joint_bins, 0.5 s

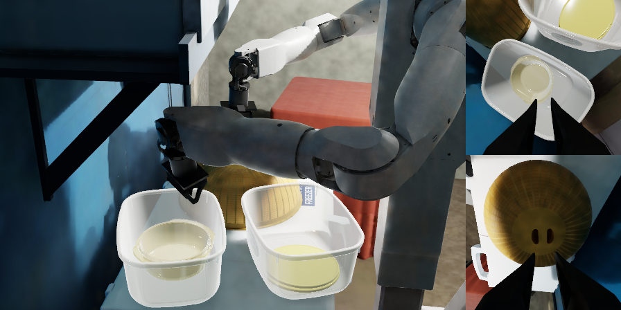R joints -55 -46 73 106 24 -42 85, 518 -121 224, 3 1 -100, 96 26 3, 35. L joints 47 61 -57 -93 -6 -23 80, 557 318 243, -7 -30 -95, -69 71 -17, 23. Camera 266 1472 916, 15 -89 -43, -99 -16 0

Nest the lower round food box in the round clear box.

done
